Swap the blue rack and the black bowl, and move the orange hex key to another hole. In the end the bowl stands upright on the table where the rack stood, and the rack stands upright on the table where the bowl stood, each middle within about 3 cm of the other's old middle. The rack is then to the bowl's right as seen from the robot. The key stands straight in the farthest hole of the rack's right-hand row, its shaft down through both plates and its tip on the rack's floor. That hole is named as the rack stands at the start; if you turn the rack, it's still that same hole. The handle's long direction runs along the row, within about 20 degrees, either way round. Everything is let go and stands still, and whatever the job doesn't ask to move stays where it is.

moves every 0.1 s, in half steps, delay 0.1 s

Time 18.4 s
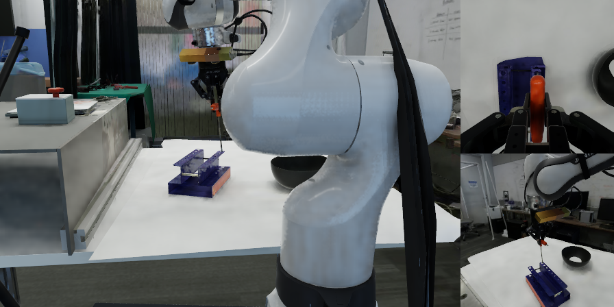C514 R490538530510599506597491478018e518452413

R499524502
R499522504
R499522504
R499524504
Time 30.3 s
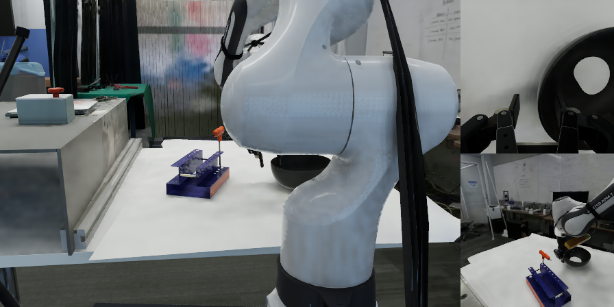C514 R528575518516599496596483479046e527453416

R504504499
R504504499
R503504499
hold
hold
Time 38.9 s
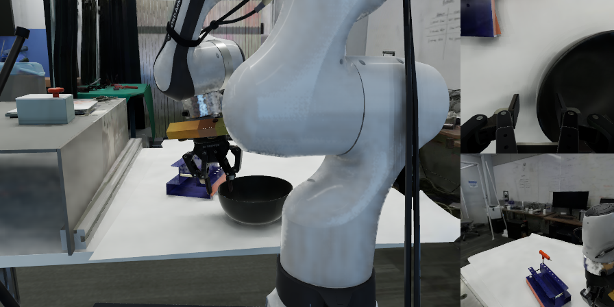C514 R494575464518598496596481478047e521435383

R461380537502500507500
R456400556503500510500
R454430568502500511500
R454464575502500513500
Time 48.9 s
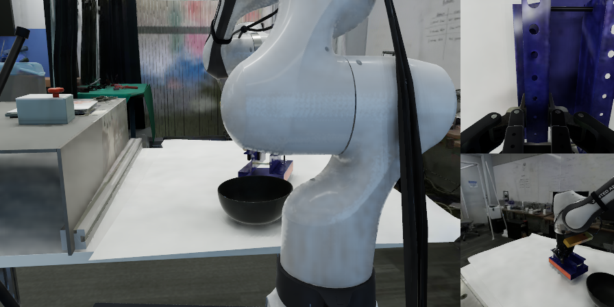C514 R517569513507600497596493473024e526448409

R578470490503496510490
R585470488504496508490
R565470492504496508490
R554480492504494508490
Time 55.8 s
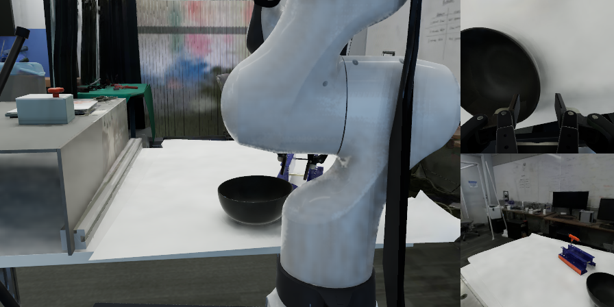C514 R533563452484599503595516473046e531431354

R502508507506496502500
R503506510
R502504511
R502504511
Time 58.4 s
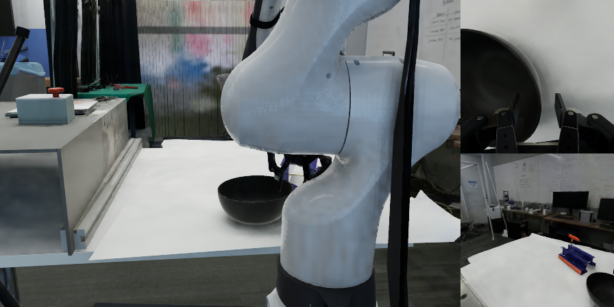C514 R532574454483598505595518475046e532431365

R497510497
R499504497
hold
hold
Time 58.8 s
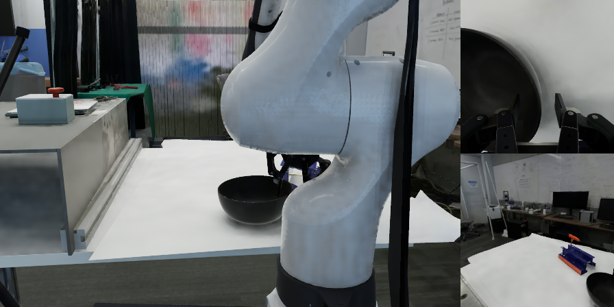C514 R532575454483598505595518475046e532431367

hold
R499500497500500500460
R499500497500500500460
R499500497500500500460
R499500497500500500469
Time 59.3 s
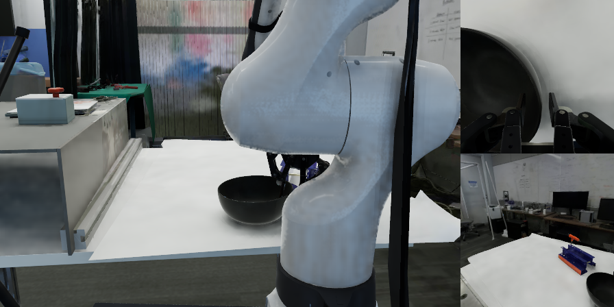C514 R532575454483598505595518475032e532431367

R501498498500500500479
R501498498500500500489
hold
hold
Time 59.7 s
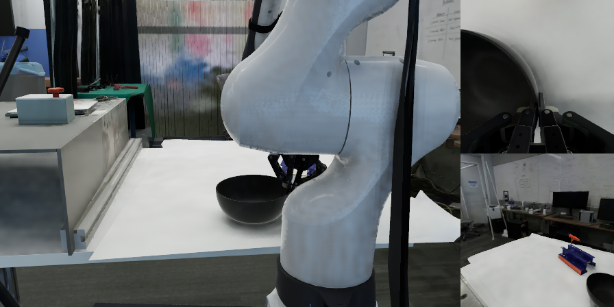C514 R532576453483598504595518475005e532431367

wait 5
R499472504
R495446507
R481440529
R467442550
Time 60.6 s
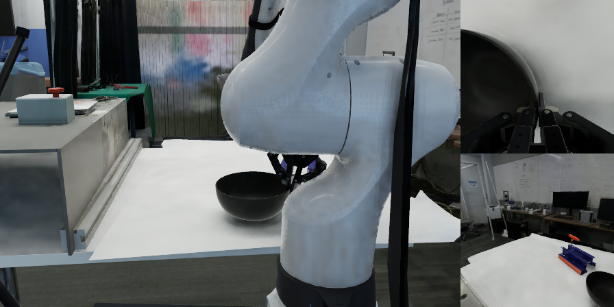C514 R531573455482598506595519475005e532431365

R458454563
R451474571495502496496
R449492577492502497496
R448506583491502497496
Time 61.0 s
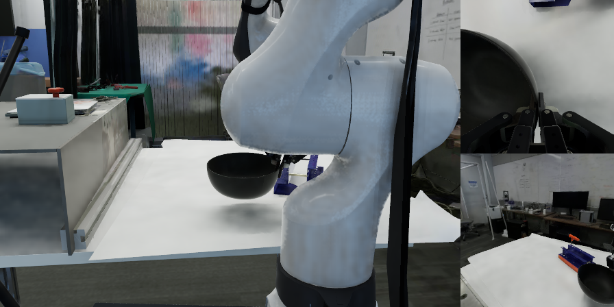C514 R525564463481598509595520476005e531431364

R461516567489502496496
R461520571489502496496
R457520576489502496496
R452516585491502497496
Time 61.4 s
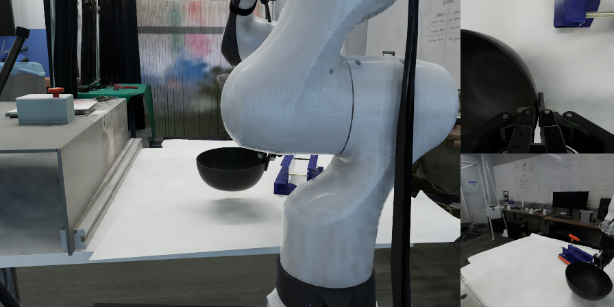C514 R519564473482598509595520476005e530432372

R460514570491502497496
R459516572491502497496
R456516573491502497496
R451516582491504497496
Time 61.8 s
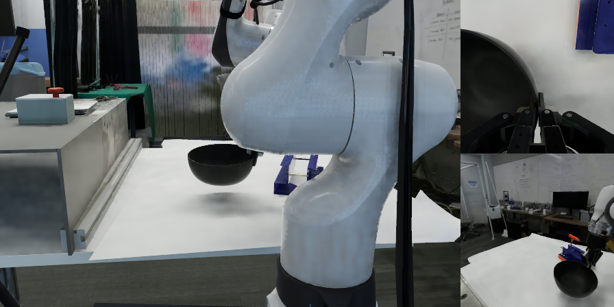C514 R512564484482598508595520476005e528434381

R458518568491504497496
R457520572491502497496
R456520575491502497496
R453518583491502497496
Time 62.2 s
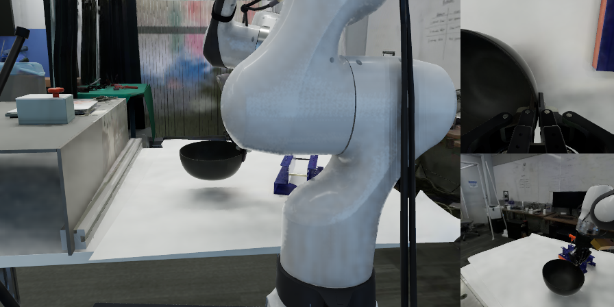C514 R506564493482598508595520476005e527436389

R463518565491502497496
R465530560491502497496
R471538551491502497496
R474542548491504497496
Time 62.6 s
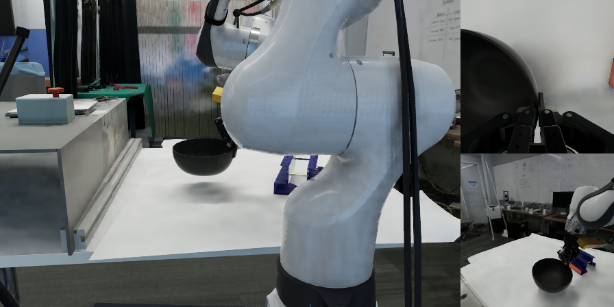C514 R501564502481598508595520476005e525439396

R478538537492504497496
R487542525493502495496
R493542514493502495496
R495542509493502495496
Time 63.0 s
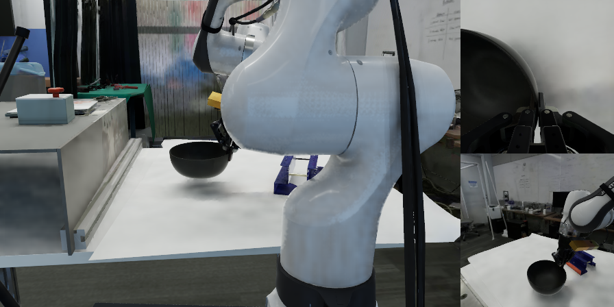C514 R498568507481598507595520476005e524443402

R497540509495504496496
R497532509495504496496
R496532511
R496532511
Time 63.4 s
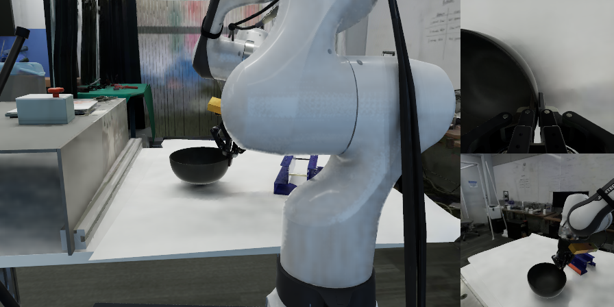C514 R498571507482598505595519476005e524444404

R496534511
R496532511
R496528511
R494524511
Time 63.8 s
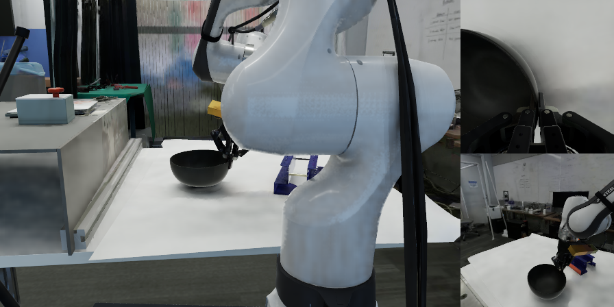C514 R498573507482598505595519475005e524445405

R494520511
R494518511
R495516509
R497512508
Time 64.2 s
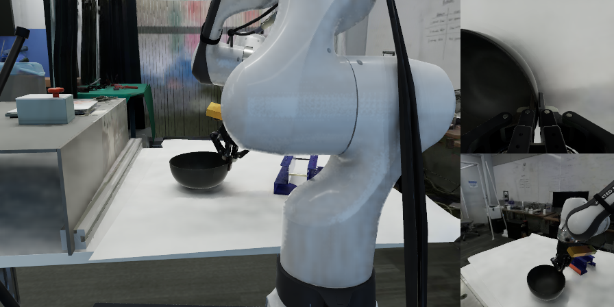C514 R497575507483598505595518475005e523446406

R501508504
hold
R503502497
R503502497
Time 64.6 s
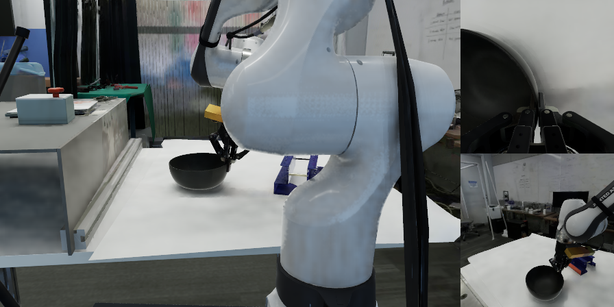C514 R497576508483598505595517474005e523447408

R503502497
R503502497500498500540
R503502497500498500540
R503502497500500500538
R501500496500500500529
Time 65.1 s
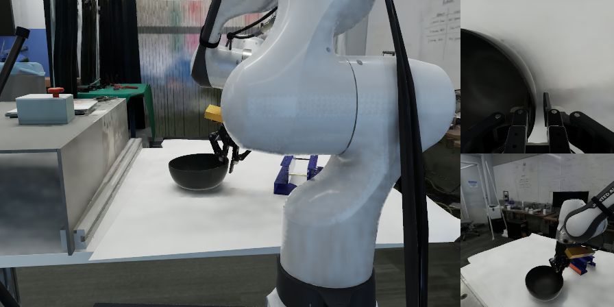C514 R497576508483599504595517474023e523447408

R501496498500498500519
R499496497502498501510
R499496497
R501496498
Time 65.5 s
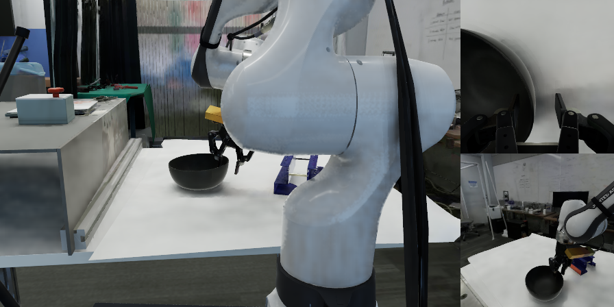C514 R497576508483599504595517474047e523447408

R501496496
R501496496
R501496496
R501496496
R499496496
R505468493
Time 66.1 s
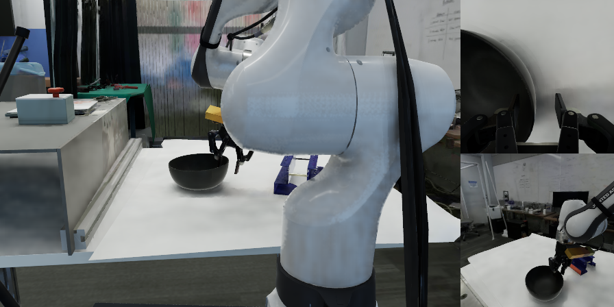C514 R497576509483599505595517474047e523447408

R509440493
R515402478
R517376459
R513374424
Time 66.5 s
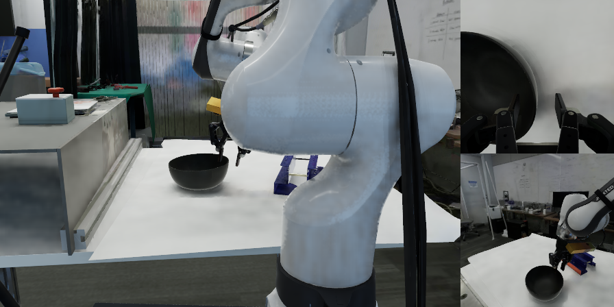C514 R498569509483598506595518475047e524444403

R509382395
R505400376
R501414368
R499428380494504498500
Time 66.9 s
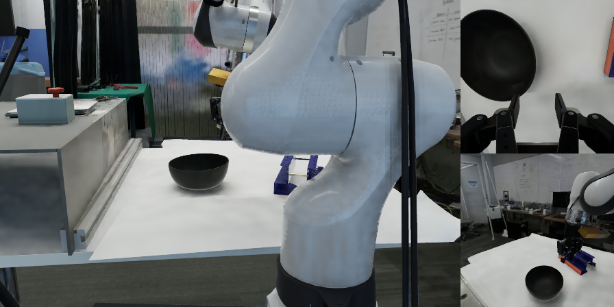C514 R499552498483598506595518476047e526436388

R497438392496504499500
R495458426496506499500
R496476454496506501500
R494490475496506501500
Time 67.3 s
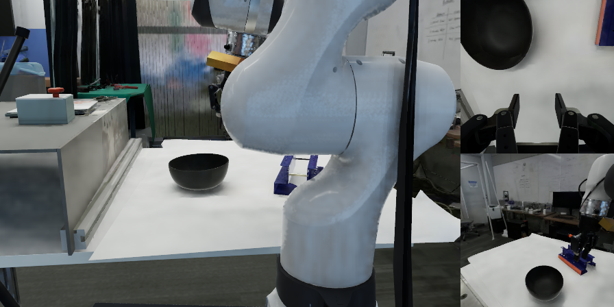C514 R499544486483598506596518477047e527432373

R494498487494506500500
R493498491494506500500
R493496495496506501500
R492496497
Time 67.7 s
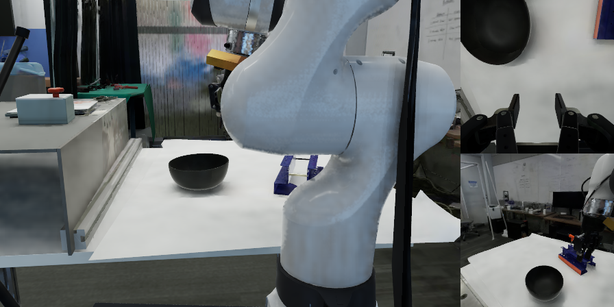C514 R500543482483598506595518476047e527431370

R496496501
R499494502
R501494503
R503496503
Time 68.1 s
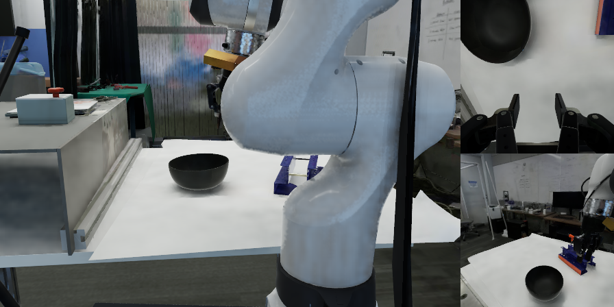C514 R499543482483598505595518474047e527431370

R501498503
hold
hold
hold
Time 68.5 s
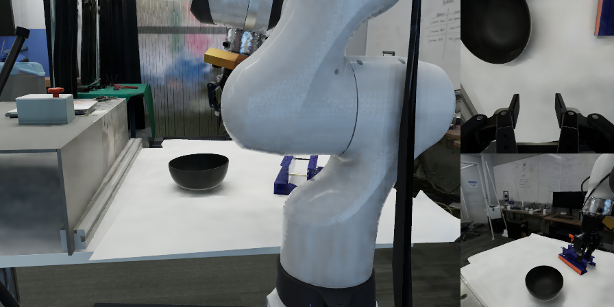C514 R499542482483598505595518474047e528431370

hold
hold
hold
hold
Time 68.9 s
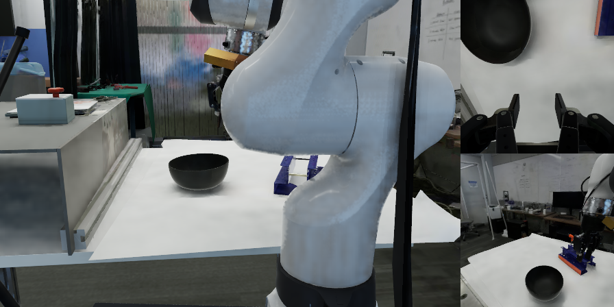C514 R499542482483598505595518474047e528431370

hold
hold
hold
hold
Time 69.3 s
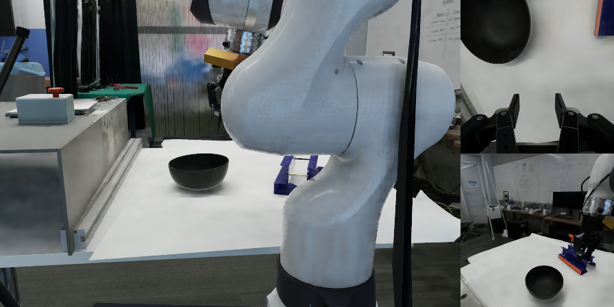C514 R499542482483598505595518474047e528431370

hold
hold
hold
